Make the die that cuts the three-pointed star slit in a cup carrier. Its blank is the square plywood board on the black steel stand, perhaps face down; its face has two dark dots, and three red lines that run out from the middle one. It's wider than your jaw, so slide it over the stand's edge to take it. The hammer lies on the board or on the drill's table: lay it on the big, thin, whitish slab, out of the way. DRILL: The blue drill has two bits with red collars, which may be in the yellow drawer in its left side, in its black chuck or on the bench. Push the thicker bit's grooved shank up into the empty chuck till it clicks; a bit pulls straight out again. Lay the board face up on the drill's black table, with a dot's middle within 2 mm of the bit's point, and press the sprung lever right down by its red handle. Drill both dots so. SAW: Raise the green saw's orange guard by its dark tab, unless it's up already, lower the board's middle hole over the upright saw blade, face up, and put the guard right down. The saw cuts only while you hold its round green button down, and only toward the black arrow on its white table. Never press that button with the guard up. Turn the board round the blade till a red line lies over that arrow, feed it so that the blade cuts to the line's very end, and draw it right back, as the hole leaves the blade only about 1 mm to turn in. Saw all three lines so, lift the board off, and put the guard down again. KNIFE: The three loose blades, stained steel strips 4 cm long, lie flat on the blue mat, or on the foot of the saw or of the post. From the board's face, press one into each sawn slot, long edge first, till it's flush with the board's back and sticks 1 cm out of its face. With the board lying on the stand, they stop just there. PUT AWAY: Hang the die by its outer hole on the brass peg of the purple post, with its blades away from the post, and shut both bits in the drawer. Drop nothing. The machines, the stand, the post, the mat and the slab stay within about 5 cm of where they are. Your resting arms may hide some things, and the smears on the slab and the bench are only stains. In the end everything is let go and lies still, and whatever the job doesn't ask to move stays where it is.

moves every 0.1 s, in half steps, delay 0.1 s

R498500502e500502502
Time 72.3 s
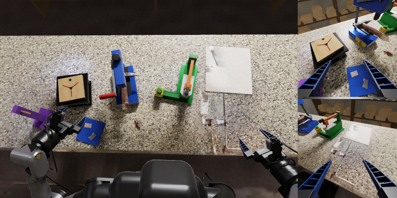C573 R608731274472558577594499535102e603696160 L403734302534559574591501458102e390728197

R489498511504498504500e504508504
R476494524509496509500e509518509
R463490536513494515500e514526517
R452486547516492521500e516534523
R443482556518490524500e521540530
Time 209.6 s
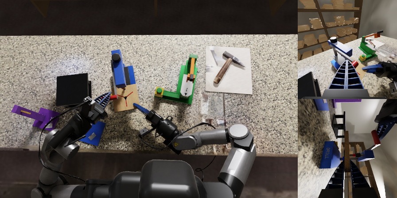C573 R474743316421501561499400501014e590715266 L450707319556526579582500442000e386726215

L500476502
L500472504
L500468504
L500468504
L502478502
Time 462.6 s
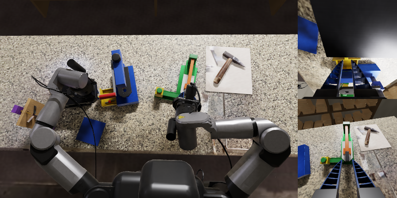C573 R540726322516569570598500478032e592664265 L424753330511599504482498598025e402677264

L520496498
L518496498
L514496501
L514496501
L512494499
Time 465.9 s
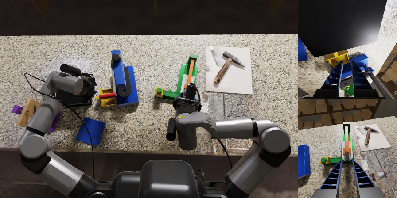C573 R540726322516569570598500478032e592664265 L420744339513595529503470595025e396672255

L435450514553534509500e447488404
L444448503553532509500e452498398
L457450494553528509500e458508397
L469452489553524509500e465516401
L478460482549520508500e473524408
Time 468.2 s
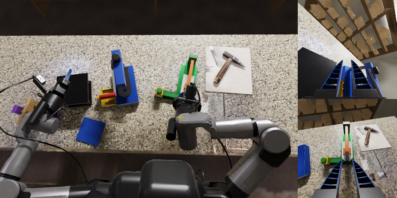C573 R540726322516569570598500478032e592664265 L399712350518530594566425511025e381674221

L531466549534526547500e513492553
L556476539534534547500e513494557
L577490527534540545500e515498559
L597506511530546543500e517504559
L610526492526552540500e517508557
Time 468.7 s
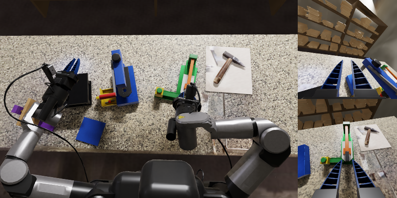C573 R540726322516569570598500478032e592664265 L413705360538509592586461468025e384672235

L614544473521556536500e519514556
L612560455517558531500e519516552
L605570440513556527500e519520548
L590576431508554523500e518520543
L576572427504550520500e518520539
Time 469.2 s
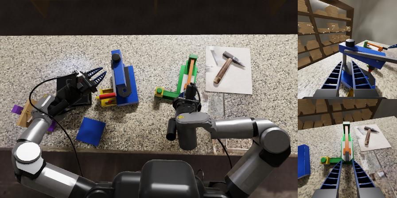C573 R540726322516569570598500478032e592664265 L442717349577511563563494423025e389676247

L558566428501544516500e515520531
L540556438499536512500e512518525
L526542453499526508500e510514519
L516524472498514504500e507508511
L505512491e502504504
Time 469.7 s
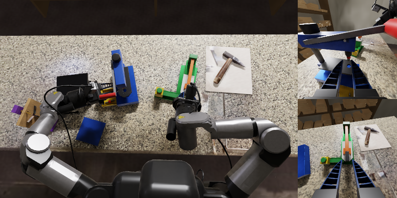C573 R540726322516569570598500478032e592664265 L454731332592521534535500406025e392680254

L500504498
hold
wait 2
L504500504
L511500505
L514498505
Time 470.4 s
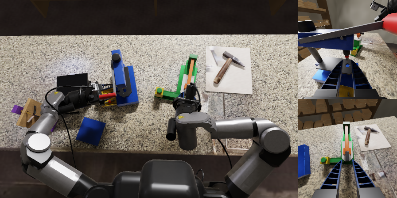C573 R540726322516569570598500478032e592664265 L455732332592521533534500406025e392680255

L514496505
L513496505
L511496505
L511496505
L513496505
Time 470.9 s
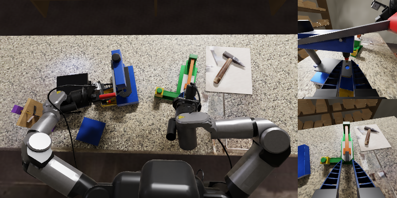C573 R540726322516569570598500478032e592664265 L457732333592521533534500406025e393680255

L513496505
L511496505
L509496505
L511496505
L513496505
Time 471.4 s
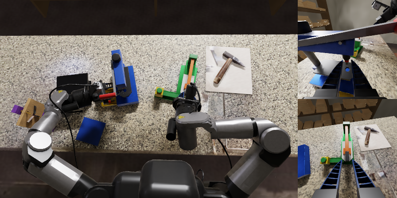C573 R540726322516569570598500478032e592664265 L459732334592521533534500406025e393680256

L513496505
L511496505
L508496503
L506498501
L504498502
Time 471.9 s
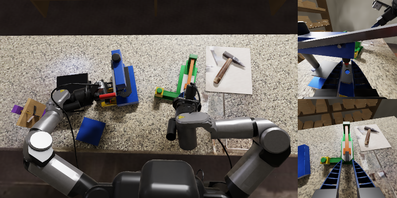C573 R540726322516569570598500478032e592664265 L461731334592521533534499406025e394680257

L502498502
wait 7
L500500500502500500475
L500500500502500500475
L502500498500502500487
L502500498498500500487
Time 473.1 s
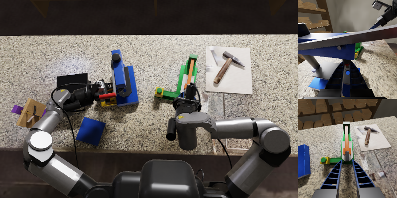C573 R540726322516569570598500478032e592664265 L461731335592521534534501406013e394680257

L502500498498500498487
L500504500
L500508502
L500512500
L498516496
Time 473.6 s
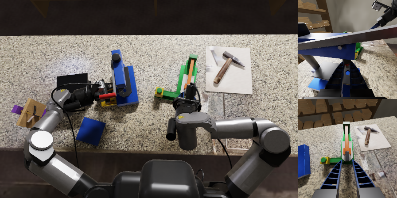C573 R540726322516569570598500478032e592664265 L462731335592520533534500406013e394680257

L500518496
L501520494
L501516494
L502514496
L502514498
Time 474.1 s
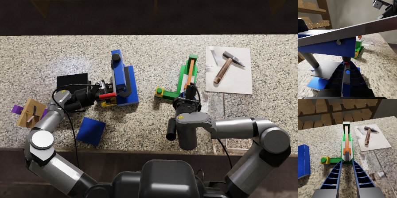C573 R540726322516569570598500478032e592664265 L462733335592520534535500406013e394681257

L504514500
L502510500
L500510500
L500508500
L496508498
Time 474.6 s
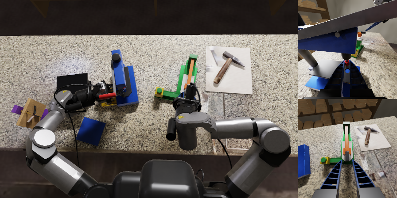C573 R540726322516569570598500478032e592664265 L462736335592521533534500406013e395683258

L496508496
L496508496
L500508498
L502508498
L500506500
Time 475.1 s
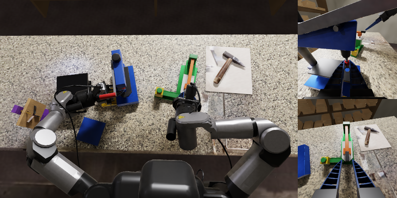C573 R540726322516569570598500478032e592664265 L462737335592520533534500406013e395683259

hold
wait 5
L498500498
L496498498
L496498498
L494500499
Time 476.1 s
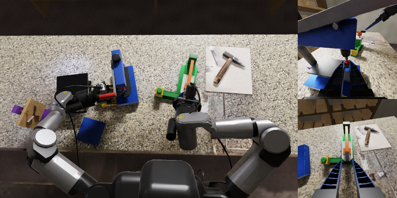C573 R540726322516569570598500478032e592664265 L461738335592520533534500406013e395684259

L492500497
L492500497
L490502497
L489502495
L487502495
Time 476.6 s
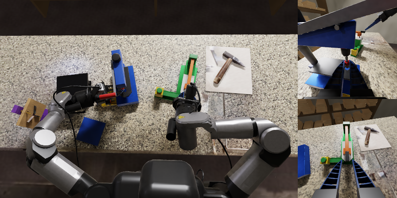C573 R540726322516569570598500478032e592664265 L460737334592520533534500406013e395683258

L489502495
L492502497
L490502497
L490502497
L488502497
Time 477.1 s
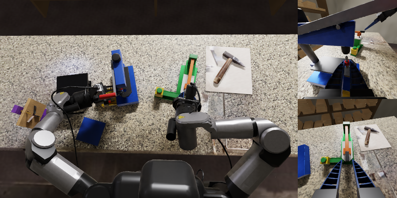C573 R540726322516569570598500478032e592664265 L458737333592520533534500406013e394683257

L487502495
L490504497
L494504497
hold
hold
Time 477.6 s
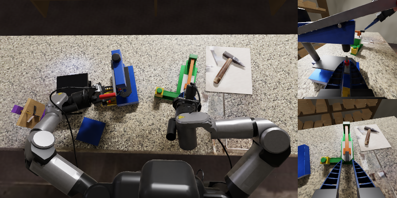C573 R540726322516569570598500478032e592664265 L456737333592520534534500406013e393683257

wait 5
L500500504e500500502
L499498516498494500490e502498502
L497496532496488500490e502498504
L496490547494482499490e505496506
L494486561492478497490e507496507
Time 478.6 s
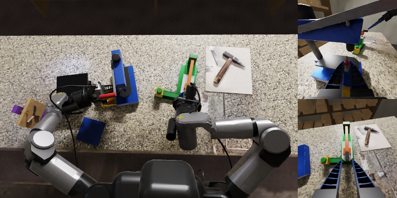C573 R540726322516569570598500478032e592664265 L455737338589522540542497409013e394683257

L493486571489474495490e509496509
L487484582487468493490e509496509
L482482586485462491490e509494509
L474482589483460490490e509492509
L472484587481458488490e511492511
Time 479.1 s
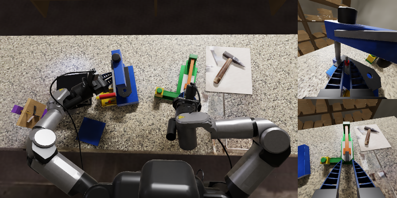C573 R540726322516569570598500478032e592664265 L450735358575524562566481428013e396682259

L466484588479454486490e513492513
L461486582474454482490e513490513
L460490572472452479490e515490513
L454494567472450477490e515490513
L459500552470450475490e515490513
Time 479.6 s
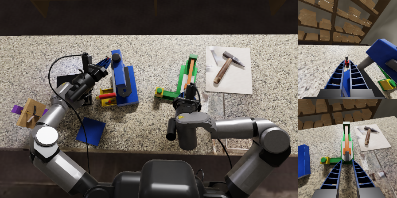C573 R540726322516569570598500478032e592664265 L439734377549531581584457466013e399680262

L458506540470450475490e517490512
L464512527467450471490e517488512
L471520513465452471490e517488512
L478522500465454471490e517488512
L483524488465454473490e517486510
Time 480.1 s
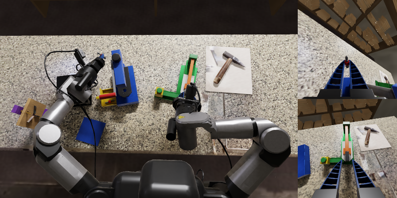C573 R540726322516569570598500478032e592664265 L428740383520550584573435522013e403678265

L490526477464456475490e517488510
L501526466464458475490e517488510
L508524457466460475490e517488508
L513522451466464477490e515488509
L521520446466468481490e515488507
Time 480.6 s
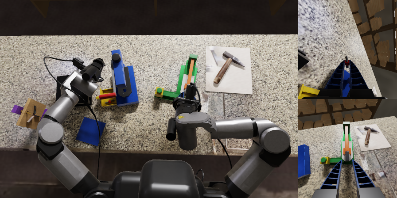C573 R540726322516569570598500478032e592664265 L426749372502576565536439571013e407675267

L525514445468472483490e515490507
L525510445470474485490e513490505
L523506448473476488490e513490505
L524504452477480490490e511490505
L522500458481484492490e508492503
